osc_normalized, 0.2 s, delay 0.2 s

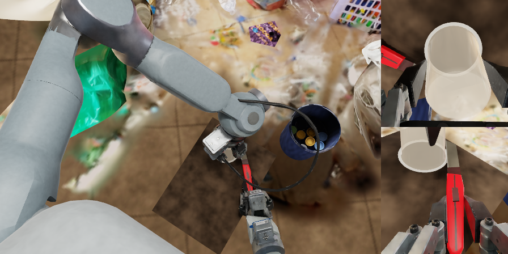R 344 -59 160, 65 51 -56, 69 -71 15, 21. L 385 43 189, 1 0 -100, 30 95 0, 64. Camera 122 0 1187, 24 16 -96, 54 -84 0

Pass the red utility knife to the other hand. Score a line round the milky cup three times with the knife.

[-0.001, -0.002, -0.001, 0.000, 0.000, 0.000, 1.00, -0.002, -0.004, 0.000, -0.006, 0.011, -0.332, -0.22]
